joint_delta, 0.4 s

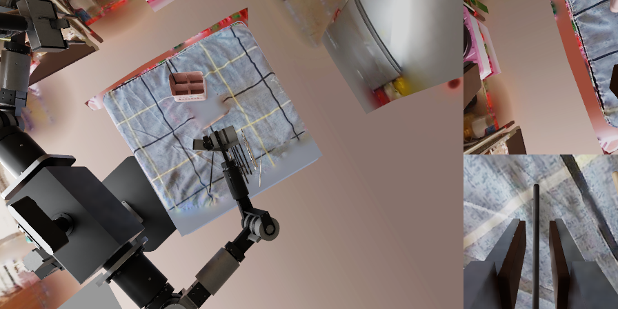R joints -17 90 15 -71 68 98 25, 476 -108 38, 0 0 -100, 67 -75 0, 13. L joints -11 56 107 114 75 149 -44, 431 459 416, 49 -6 -87, -52 -82 -24, 74. Camera 483 -229 1387, 2 3 -100, 71 -70 0

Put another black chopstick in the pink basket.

R495495495490499499504499
